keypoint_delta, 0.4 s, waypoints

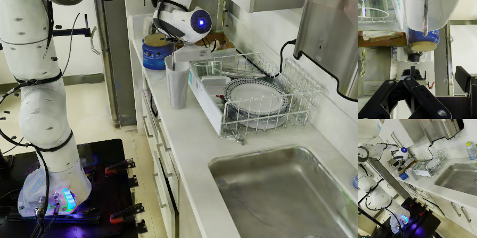R 2 516 1232, -19 52 83, -97 0 -22, 62. Camera 848, 0 60 80, 100 0 0

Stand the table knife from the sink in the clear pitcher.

R499500501503499501495499499
